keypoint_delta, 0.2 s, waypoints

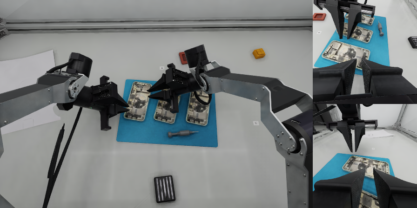R -17 592 308, -87 50 -1, -3 -4 100, 21. L -97 586 252, 65 76 10, 12 3 -99, 14. Camera 636, 0 91 41, 100 0 0

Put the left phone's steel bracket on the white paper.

R500500500500500504500500495 L511503501500500493501499502
